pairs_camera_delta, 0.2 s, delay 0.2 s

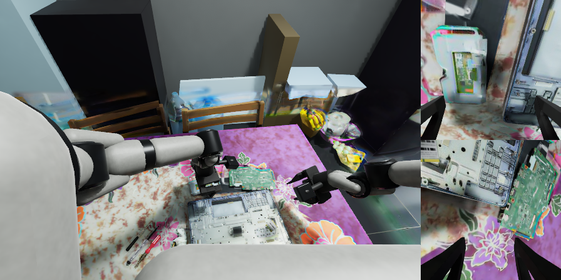R 272 164 677, -52 41 75, -36 -90 24, 49. L -16 155 719, 0 70 72, 31 68 -66, 90. Base. Camera 695, 0 -69 -72

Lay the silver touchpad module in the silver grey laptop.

R: position x=+0 y=+0 z=+0 rotation rx=-0.1 ry=+0.0 rz=+0.0 grip=+1 | L: position x=+0 y=+0 z=+0 | base forward=+19 left=-6 turn_left=+0.0
